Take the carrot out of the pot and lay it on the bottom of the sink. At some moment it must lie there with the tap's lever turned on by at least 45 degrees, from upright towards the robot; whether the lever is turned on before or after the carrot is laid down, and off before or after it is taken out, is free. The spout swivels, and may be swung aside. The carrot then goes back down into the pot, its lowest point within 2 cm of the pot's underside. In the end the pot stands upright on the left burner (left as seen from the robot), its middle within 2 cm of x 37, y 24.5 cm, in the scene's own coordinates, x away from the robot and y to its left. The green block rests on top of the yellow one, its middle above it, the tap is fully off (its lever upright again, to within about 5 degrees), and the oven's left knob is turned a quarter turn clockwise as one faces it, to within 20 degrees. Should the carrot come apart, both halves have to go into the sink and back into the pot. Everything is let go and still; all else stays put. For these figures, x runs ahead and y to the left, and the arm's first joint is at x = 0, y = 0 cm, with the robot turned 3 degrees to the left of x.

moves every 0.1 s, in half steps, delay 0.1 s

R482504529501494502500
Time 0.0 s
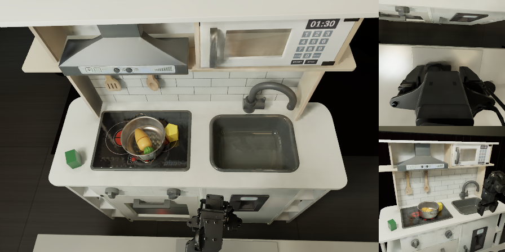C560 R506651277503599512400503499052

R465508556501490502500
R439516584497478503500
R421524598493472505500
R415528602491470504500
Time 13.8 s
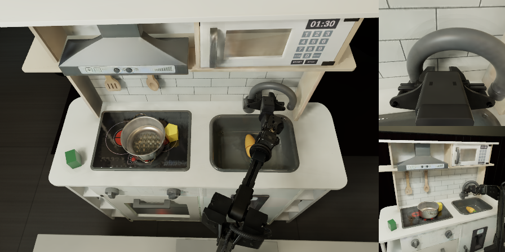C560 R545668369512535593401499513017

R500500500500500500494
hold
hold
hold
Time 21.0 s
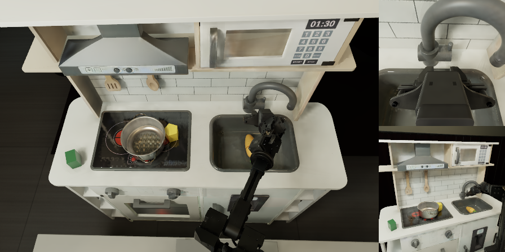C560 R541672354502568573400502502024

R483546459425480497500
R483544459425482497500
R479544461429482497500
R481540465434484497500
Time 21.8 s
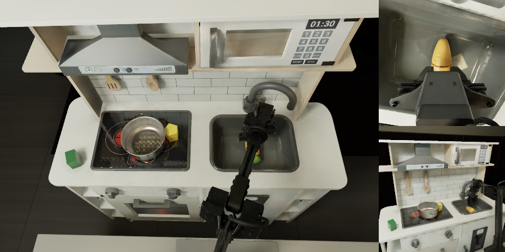C560 R537683339498600501402499479024

hold
hold
hold
R503522497499500498526
R508542494500500500526
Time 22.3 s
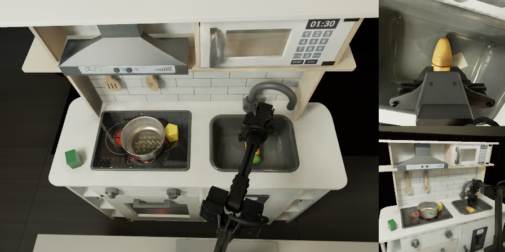C560 R537683339499600500402499480030

R507550491498500501514
R504550490
R501540493
R501534493
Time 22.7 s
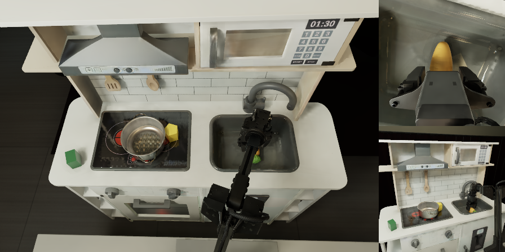C560 R537691339499600501402500479050

R501522493
R501512493
R502506495
R502506495
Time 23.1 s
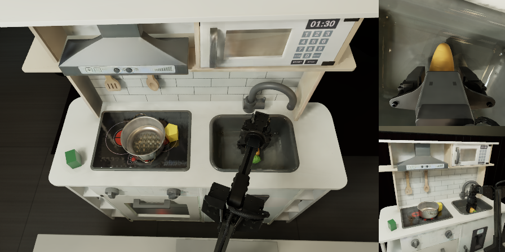C560 R537693339499600500402499479050

R502506495
R502506495
R501504497
hold
hold
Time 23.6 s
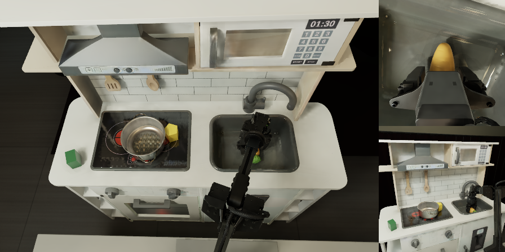C560 R537694339499600500402499479050

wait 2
R500502500500500500470
R500502500500500500470
R499500498500500500483
R500500500500500500485
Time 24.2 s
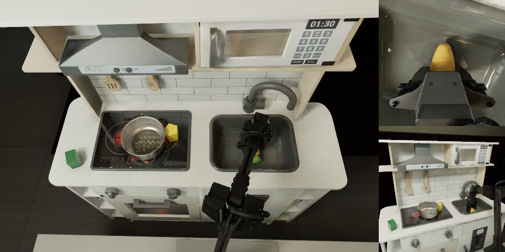C560 R537694339499600500402499479036

R500500500500500500485
R500500500500500500485
R494456502502500499490
R484412504504500498490
R451396507508494499490
R420382511516490498490
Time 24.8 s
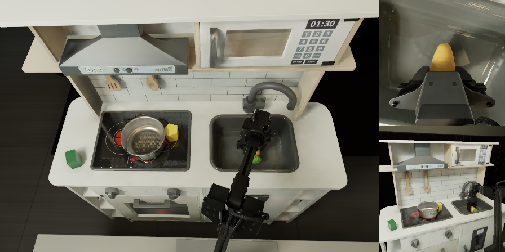C560 R535688337498600497402497479036

R381412506514482496490
R363438503512480497490
R354448504513478499490
R357448505514478498490
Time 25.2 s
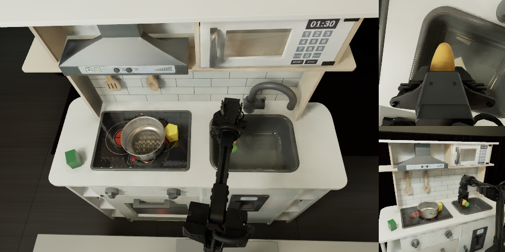C560 R515673339500600505404501471036

R356448503514478498490
R354448502514478498490
R352454503512478497490
R352462503510478498490
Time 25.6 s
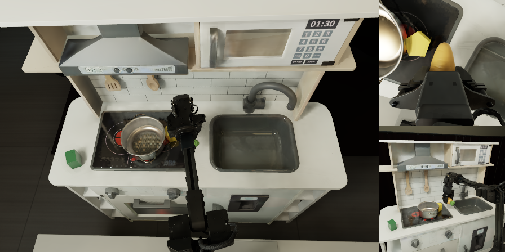C560 R488665339501599512408505460035

R354474502508476499490
R358490498506476498490
R410504496487486501490
R460512493470492506490
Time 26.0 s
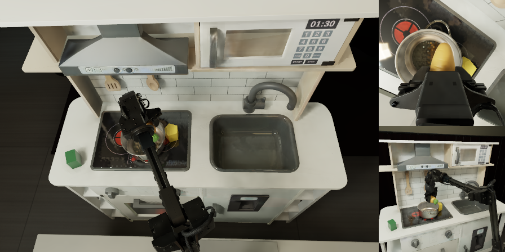C560 R463660340500599517415509448035

R489510500480498504490
R500502506494502502490
R502494504
R498492501
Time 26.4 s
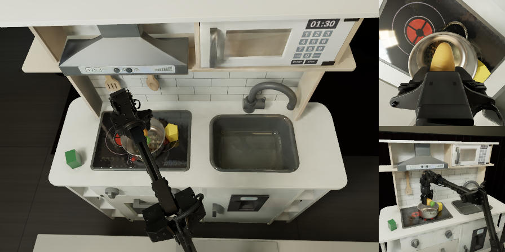C560 R459662339500600506416503446035

R498492501
R498494501
R498496501
hold
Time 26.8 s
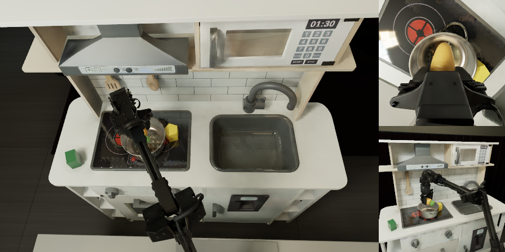C560 R459661339500600506416503446035

hold
hold
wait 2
R503530501494500500490
R506560504490500502490
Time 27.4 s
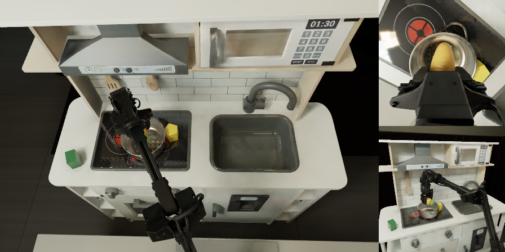C560 R459661339499600506416502446035

R508576503489500500490
R506580500488500498490
R503560497493500499490
R503544497
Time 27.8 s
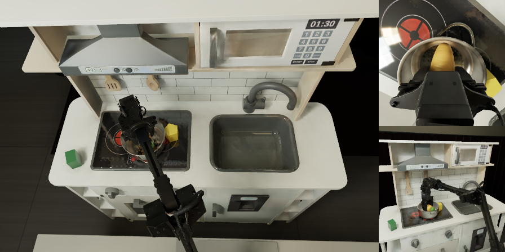C560 R460674340498600500416498446035

R501524497
R501510497
R502506499
R502506499
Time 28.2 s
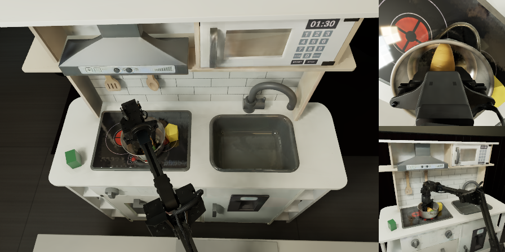C560 R460677340498600499416498446035

R502506499
R501506497
R502504499
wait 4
R500502500500500500514
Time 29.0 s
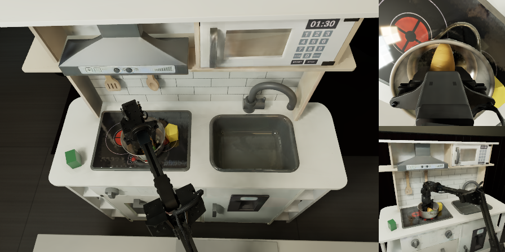C560 R460678340498600499416498446035

R500500500500500500511
R500500500500500500507
hold
hold
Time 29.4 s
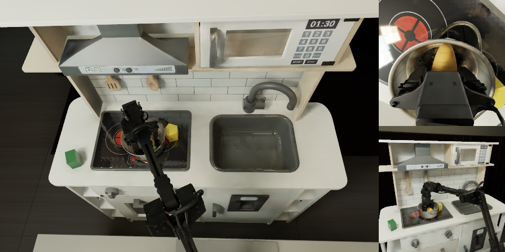C560 R460678339499600499416498446046

hold
R497450499508500499500
R497404497514500496500
R466394480510500498500
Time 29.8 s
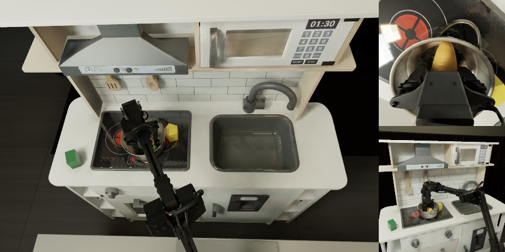C560 R460675339499600498416498446046

R439402463
R429466458498496501500
R433524463494494502500
R463526479
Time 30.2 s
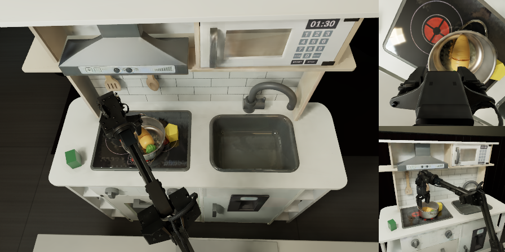C560 R452662334498600501415499447046

R485510491
R494502496
R496502495
R495500498
R495500498
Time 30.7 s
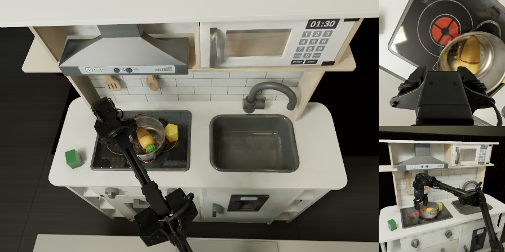C560 R449664332499600500415499447046

hold
hold
hold
hold
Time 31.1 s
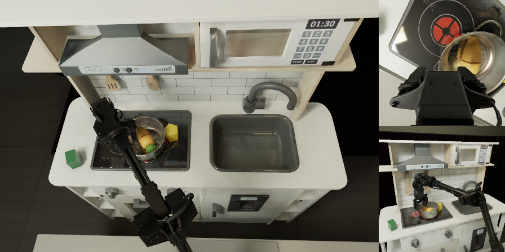C560 R449664332498600500415499447046

hold
R499518498501500502484
R498538496503500503484
R501540493500500500491
R502532495
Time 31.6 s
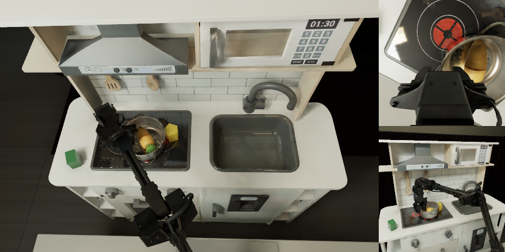C560 R448671332498600499415498447030

R502512499
hold
hold
hold
